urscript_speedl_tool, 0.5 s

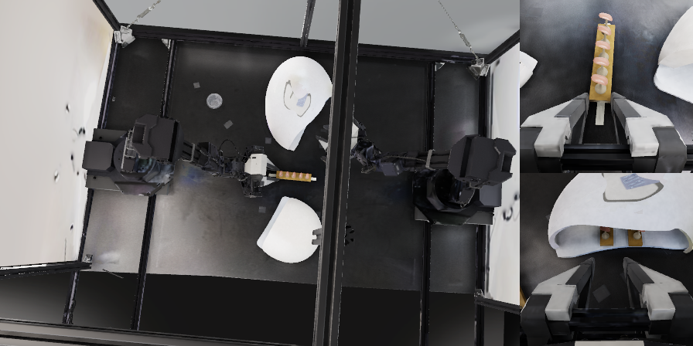R 171 1409 330, -64 57 52, 61 -3 79, 32. L 33 1471 214, 80 60 -3, -4 -1 -100, 23. Camera 1488, -1 99 15, 100 1 0

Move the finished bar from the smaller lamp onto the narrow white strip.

speedl(in_tool([0.000, 0.000, 0.000, 0.00, 0.00, 0.00]), a=5) # right
rq_move(114) # right
speedl(in_tool([-0.004, 0.000, -0.001, 0.00, -0.03, 0.00]), a=5) # left
rq_move(96) # left
